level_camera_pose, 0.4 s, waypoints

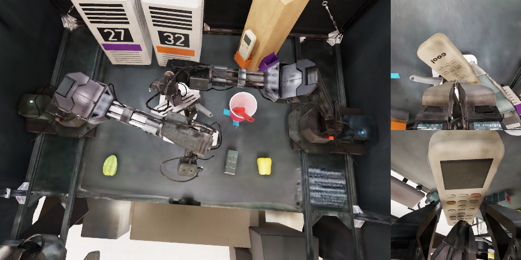R -42 712 200, 7 90 -43, 83 19 52, 45. L -27 686 190, -23 89 38, -96 -26 4, 0. Camera 873, 1 97 26, 100 -1 0
R490678300507590457583519552045 L493672297477589538404474504000

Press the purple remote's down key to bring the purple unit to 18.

R490678300507590457583519553000 L494676297478590538403474504000
